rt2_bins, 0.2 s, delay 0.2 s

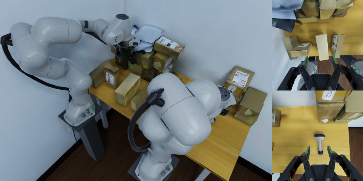R 385 -422 181, 45 2 -89, 4 -100 -1, 70. L 316 170 280, 7 1 -100, -1 -100 -2, 88. Camera -408 -445 1113, 52 39 -76, 60 -80 0

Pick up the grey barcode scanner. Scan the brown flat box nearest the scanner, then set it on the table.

0 129 126 116 128 128 128 51 123 106 125 128 130 127 0
